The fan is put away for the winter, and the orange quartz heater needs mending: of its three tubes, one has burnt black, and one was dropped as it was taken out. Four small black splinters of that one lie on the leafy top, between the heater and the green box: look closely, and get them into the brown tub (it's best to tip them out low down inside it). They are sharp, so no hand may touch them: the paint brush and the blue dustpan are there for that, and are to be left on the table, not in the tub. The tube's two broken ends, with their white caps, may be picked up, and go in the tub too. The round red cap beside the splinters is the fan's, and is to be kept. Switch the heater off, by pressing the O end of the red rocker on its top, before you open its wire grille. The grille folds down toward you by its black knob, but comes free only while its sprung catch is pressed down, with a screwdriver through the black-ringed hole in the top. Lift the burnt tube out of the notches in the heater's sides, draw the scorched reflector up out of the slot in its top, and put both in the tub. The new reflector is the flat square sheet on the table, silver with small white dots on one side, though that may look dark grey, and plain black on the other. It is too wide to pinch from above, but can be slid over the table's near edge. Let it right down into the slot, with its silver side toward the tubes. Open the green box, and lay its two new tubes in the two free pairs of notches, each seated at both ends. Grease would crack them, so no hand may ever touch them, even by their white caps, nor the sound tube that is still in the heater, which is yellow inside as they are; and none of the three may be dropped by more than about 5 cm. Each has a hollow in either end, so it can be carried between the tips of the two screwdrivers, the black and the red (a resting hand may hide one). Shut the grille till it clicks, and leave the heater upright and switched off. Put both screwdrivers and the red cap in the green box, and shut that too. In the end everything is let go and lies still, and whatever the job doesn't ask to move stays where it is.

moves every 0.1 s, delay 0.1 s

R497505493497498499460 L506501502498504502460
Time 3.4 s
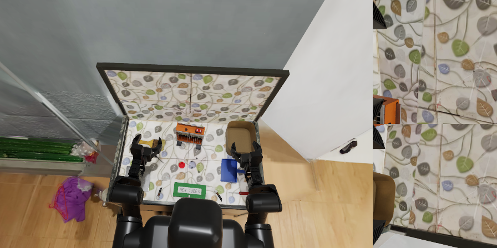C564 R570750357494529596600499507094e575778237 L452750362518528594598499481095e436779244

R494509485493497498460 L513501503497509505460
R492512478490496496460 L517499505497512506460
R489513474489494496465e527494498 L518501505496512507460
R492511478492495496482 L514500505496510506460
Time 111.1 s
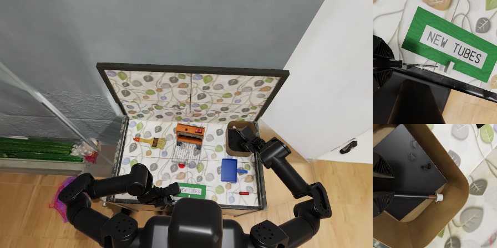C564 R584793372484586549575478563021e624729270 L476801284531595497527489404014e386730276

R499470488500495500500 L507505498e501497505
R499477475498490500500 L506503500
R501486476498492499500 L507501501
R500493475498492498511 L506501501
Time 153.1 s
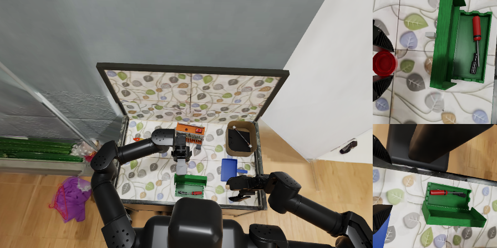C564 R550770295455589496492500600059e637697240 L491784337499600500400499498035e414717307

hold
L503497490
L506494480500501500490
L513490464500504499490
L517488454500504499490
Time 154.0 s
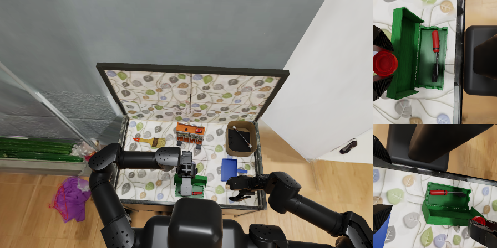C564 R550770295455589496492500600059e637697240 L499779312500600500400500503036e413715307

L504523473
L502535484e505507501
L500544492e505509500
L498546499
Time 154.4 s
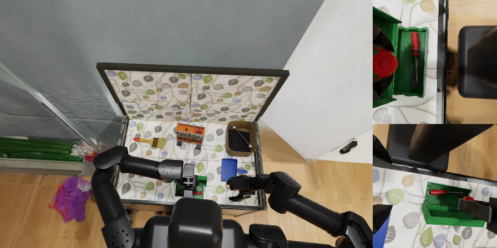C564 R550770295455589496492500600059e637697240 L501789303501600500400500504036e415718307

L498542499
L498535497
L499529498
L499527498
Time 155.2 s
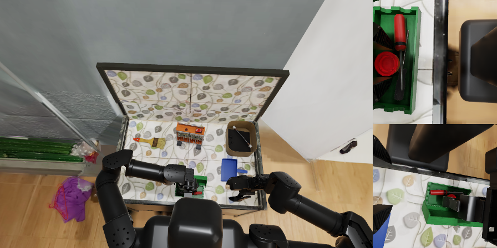C564 R550770295455589496492500600059e637697240 L501809304500600500400500504043e417725306

hold
L500501498
L500501498
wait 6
L500487500
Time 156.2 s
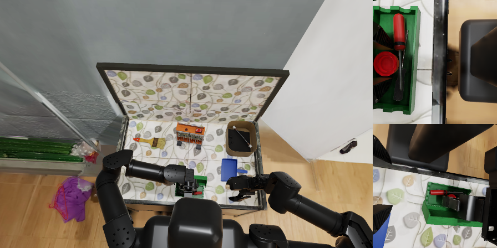C564 R550770295455589496492500600059e637697240 L501809303500600500400500504043e417725307

L500474500
L501457504
L501447505
L503450512
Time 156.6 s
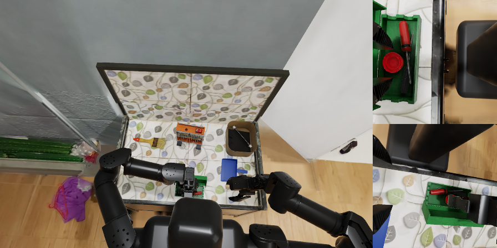C564 R550770295455589496492500600059e637697240 L500797302499600498400499504043e416721307

L503458518
L504475532501501499500
L506489544501502499500
L507499545
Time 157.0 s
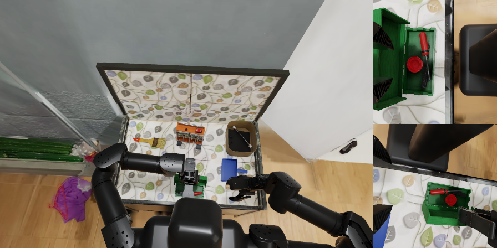C564 R550770295455589496492500600059e637697240 L502784310499600499400499506043e417714309

L507502541501501500500e515491508
L504514527e512498505
L501525515
L499526504
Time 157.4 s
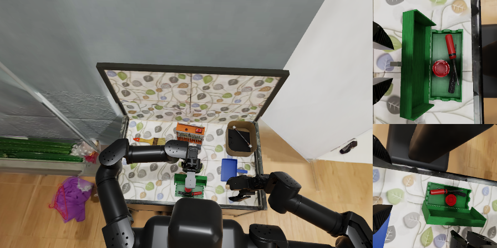C564 R550770295455589496492500600059e637697240 L504788324500600500400500508043e421713311

L500519500
L500511497
L500507493
L499500489
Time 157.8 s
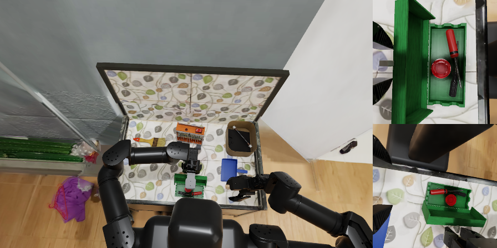C564 R550770295455589496492500600059e637697240 L504795323499600500400499508043e422716311

L498496487
L498492478
L498490469
L498498461
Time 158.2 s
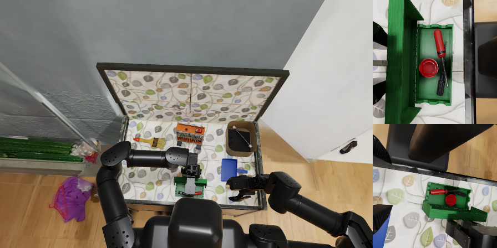C564 R550770295455589496492500600059e637697240 L504793316499600500400499507044e420717310

L498507458
L497518462
L497525469
L498520481
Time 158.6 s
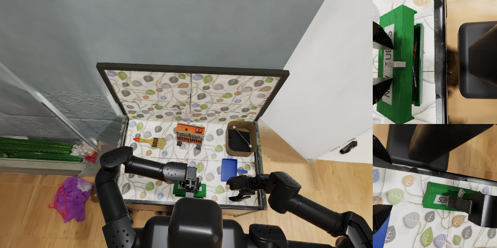C564 R550770295455589496492500600059e637697240 L503797301500600501400500508044e418720308

L499513489
L500509496
L500509496
L500505498
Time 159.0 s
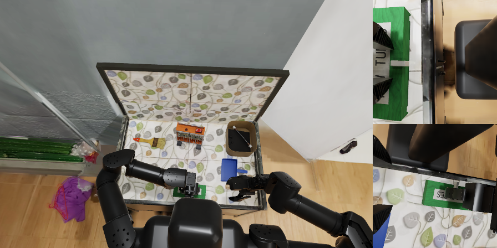C564 R550770295455589496492500600059e637697240 L502803297499600500400499508044e418724308

hold
hold
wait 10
L500489499
L500477499
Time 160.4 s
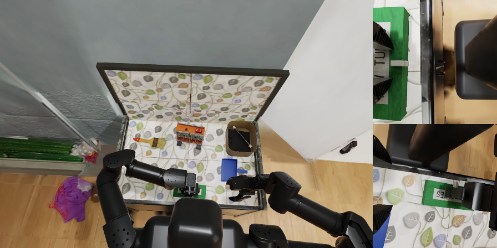C564 R550770295455589496492500600059e637697240 L502803296499600500400499508044e418723307

L491467506
L481466510
L469472513501499499526
L461478514501500499526
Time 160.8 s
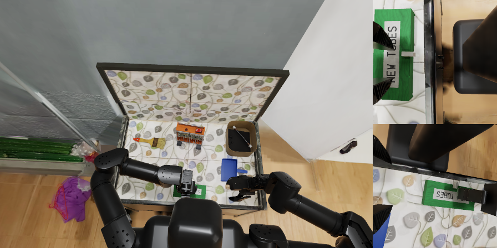C564 R550770295455589496492500600059e637697240 L496792297499600499400499508047e411718305

L452478517501499500519
L446475518501499500507
L446475519
L447477518
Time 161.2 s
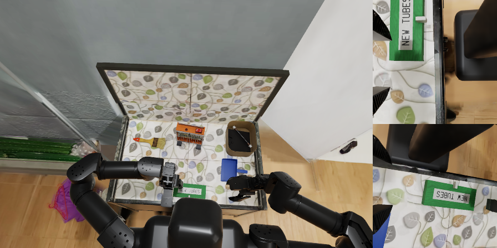C564 R550770295455589496492500600059e637697240 L476783303499600498400499509069e394711293

L459482515
L470486513
L485492507
L495496505
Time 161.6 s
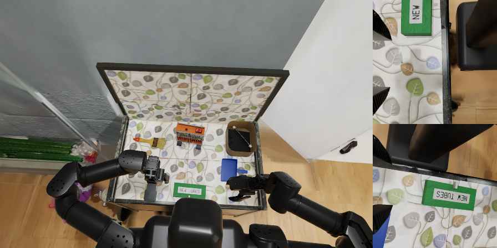C564 R550770295455589496492500600059e637697240 L461777308499600499400499508069e384707282

L500497502
L500497502
L500498502
L500498502
L500498502
L499498502
L499498502
L500498502
L500498502
L500498502
L500498502
L500498502
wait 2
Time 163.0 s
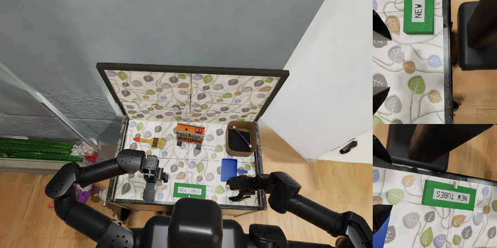C564 R550770295455589496492500600059e637697240 L461776308499600499400499508069e384706281

hold
hold
hold
hold
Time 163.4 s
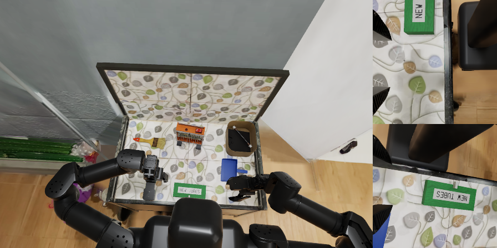C564 R550770295455589496492500600059e637697240 L461776309499600499400499508069e384706281

hold
hold
hold
hold
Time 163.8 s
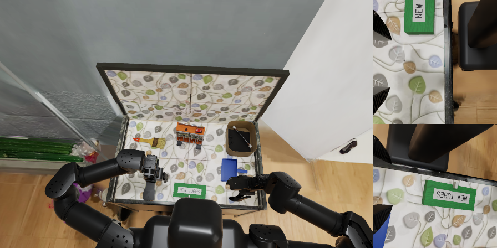C564 R550770295455589496492500600059e637697240 L461776309499600499400499508069e384706281

done
